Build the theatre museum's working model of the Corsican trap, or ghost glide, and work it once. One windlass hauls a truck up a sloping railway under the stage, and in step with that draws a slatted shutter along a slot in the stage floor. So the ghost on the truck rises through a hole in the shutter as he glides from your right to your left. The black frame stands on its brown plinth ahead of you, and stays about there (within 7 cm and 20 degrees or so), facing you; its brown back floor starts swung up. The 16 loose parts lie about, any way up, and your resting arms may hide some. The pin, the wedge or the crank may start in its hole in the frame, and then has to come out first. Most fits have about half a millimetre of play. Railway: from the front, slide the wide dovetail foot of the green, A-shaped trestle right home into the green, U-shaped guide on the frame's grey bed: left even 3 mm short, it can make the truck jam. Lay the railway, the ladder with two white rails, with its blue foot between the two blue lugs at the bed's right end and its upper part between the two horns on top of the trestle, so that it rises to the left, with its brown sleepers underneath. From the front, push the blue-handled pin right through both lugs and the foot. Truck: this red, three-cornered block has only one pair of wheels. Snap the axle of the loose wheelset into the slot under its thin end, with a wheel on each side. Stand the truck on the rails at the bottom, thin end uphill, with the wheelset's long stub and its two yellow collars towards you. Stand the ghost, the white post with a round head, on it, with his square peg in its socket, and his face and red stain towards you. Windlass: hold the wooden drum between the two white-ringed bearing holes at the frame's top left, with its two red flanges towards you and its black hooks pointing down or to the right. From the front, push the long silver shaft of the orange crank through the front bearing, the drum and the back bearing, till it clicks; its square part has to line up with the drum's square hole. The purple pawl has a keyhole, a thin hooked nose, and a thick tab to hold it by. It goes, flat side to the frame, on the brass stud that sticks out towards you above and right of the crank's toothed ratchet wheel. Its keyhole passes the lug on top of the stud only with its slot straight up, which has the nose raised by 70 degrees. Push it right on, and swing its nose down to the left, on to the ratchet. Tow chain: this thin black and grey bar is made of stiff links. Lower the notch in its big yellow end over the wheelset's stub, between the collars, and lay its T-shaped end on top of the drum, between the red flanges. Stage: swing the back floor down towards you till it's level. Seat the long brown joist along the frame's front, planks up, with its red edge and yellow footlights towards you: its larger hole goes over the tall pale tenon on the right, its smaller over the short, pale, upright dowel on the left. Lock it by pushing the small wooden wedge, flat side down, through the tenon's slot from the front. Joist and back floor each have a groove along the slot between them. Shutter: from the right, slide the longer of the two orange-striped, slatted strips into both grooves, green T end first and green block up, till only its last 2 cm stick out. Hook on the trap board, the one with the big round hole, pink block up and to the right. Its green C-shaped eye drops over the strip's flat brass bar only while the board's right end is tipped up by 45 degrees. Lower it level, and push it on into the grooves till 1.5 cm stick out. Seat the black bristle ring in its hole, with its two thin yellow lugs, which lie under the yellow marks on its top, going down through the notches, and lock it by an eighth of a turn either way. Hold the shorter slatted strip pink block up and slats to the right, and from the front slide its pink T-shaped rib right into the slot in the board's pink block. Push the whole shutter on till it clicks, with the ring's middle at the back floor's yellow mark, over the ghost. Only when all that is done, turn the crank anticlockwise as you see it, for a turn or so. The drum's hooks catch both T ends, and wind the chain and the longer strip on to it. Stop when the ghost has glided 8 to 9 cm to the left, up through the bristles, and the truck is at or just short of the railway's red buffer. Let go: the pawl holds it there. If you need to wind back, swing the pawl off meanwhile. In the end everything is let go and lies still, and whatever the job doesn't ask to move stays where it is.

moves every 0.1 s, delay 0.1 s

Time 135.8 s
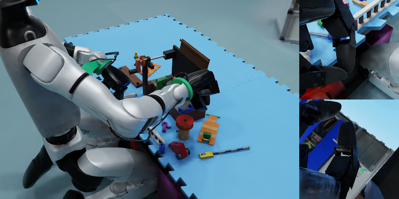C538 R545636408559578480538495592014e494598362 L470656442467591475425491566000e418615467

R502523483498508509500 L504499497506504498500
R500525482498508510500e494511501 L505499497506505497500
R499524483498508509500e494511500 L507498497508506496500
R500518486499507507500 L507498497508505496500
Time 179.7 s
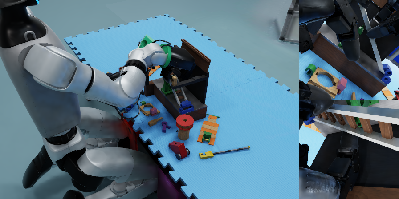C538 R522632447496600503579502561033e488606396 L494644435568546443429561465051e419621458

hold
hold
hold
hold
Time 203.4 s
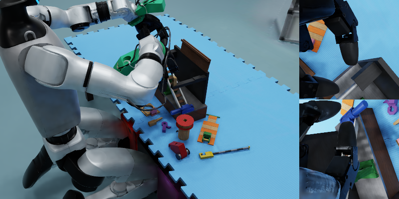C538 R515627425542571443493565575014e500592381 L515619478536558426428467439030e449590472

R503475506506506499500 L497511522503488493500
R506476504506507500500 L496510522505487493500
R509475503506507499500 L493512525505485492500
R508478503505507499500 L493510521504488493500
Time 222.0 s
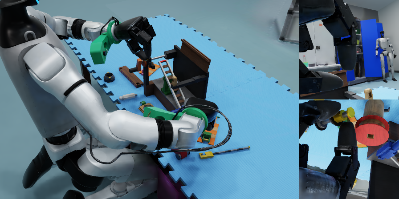C538 R531643392505599509515490598015e490600355 L504604434560571464456568559014e433600477

R504521471488504498490
R503519473488503498490
R502515476490503498490
R502516475490503498490
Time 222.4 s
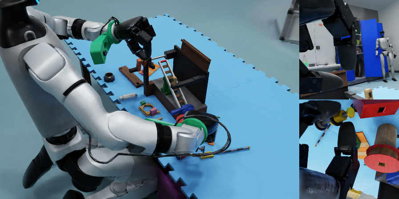C538 R531649386507600500517499598015e489600354 L504604434560571464456568559014e433600477

R502514477491503499490
R501510481493502499490
R501509483493502499490
R501507485494502499490
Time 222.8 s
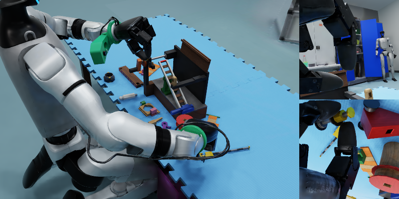C538 R531652381508599493519505598015e489600354 L504604434560571464456568559014e433600477

R501508484494501499490
R500508484494501500490
R500508483493502500490
R500506485494502500490
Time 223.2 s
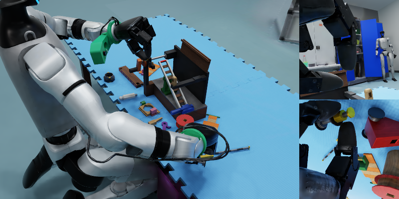C538 R531654379509599490520508598015e489600354 L504604434560571464456568559014e433600477

R500505488495501499490
R500504490496501500490
R500503490496501500490
R500503491497501500490
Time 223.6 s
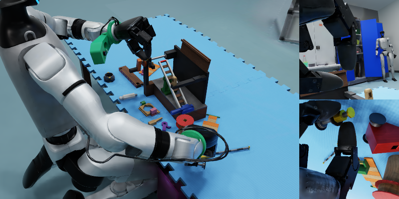C538 R531654378509599488520510597015e489600354 L504604434560571464456568559014e433600477

R500502491497501500490
R500502491497501500490
R500502493
R500502495
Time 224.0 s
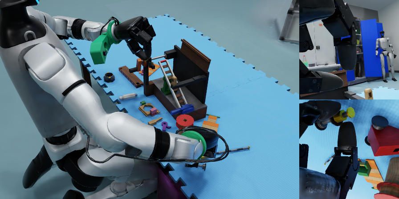C538 R531655376509599487520511597015e489600353 L504604434560571464456568559014e433600477

R500502497
hold
hold
hold
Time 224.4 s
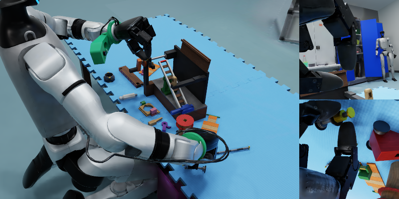C538 R531655375509599486521512597015e488600353 L504604434560571464456568559014e433600477

hold
R501500500499500497490
R501501500499501494490
R501502501499501494490
R503501503500501494490
R504501503501501496490
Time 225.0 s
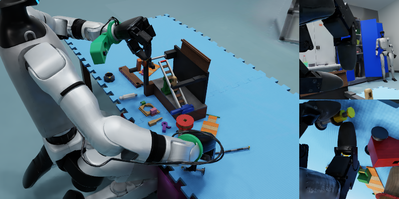C538 R531656375513598483522514597015e487601352 L504604434560571464456568559014e433600477

R502504502
R501504502
R500505500
R500503501
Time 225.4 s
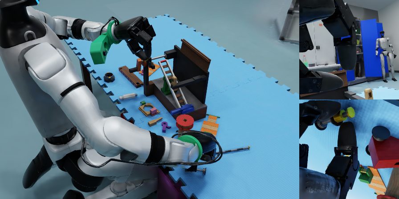C538 R531658375515597484523512596015e487602352 L504604434560571464456568559014e433600477

R500502502
hold
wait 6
R500500500500500501514
R500500500500500501509
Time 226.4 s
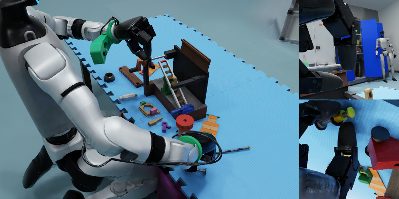C538 R532658375516597484523512597015e487602352 L504604434560571464456568559014e433600477

R499500500499500501505
hold
hold
hold
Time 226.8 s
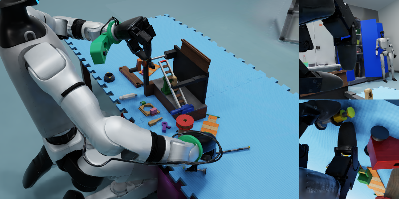C538 R532658376515597483523513596015e487602353 L504604434560571464456568559014e433600477

hold
hold
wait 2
R499492501
R497483502
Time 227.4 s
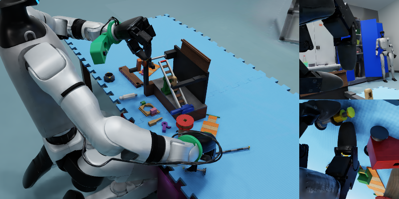C538 R531658375514597482523514596015e486602352 L504604434560571464456568559014e433600477

R501480507503504498519
R508481513507508495519
R510486515508512495516
R509488514507513496511
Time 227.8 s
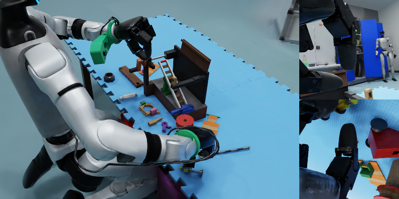C538 R530654377514598484528512595023e484602349 L504604434560571464456568559014e433600477

R507490515508513497508
R507492514508513498507
R506493513508514499506
R505493512508515500505
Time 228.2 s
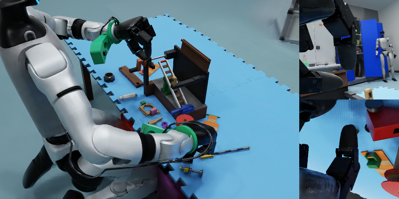C538 R531653381512599489544504590028e481604348 L504604434560571464456568559014e433600477

R503493511508516501505
R502493510508516502505
R501493509508516503505
R500493508508515504505
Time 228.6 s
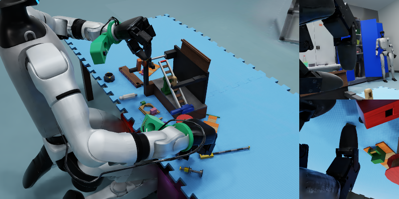C538 R530652384506600495560500580029e478608349 L504604434560571464456568559014e433600477

R499493507508515504500
R498494507507514505500
R497495508507512505500
R497496509507511505500
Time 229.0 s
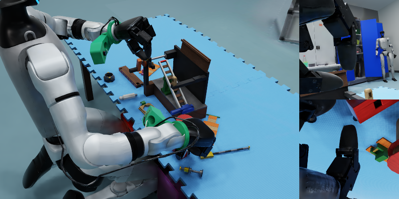C538 R528652386498600502572500569029e476610349 L504604434560571464456568559014e433600477

R496497509506509504500
R497497509505507503500
R498497508504505502500
R498498508503504502500
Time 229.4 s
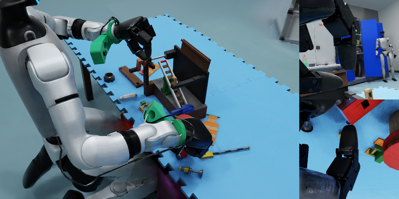C538 R526652389492599508579501562029e474612351 L504604434560571464456568559014e433600477

R498498508503503502500
R497498509503503502500
R498498508503502501500
R500497506
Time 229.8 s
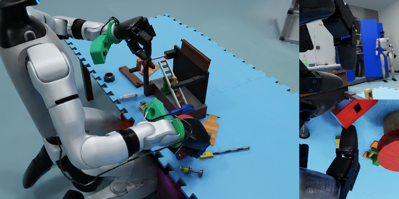C538 R525652391489599511581503559029e474613352 L504604434560571464456568559014e433600477

R501497504
R502497503
R502497503
R502497502
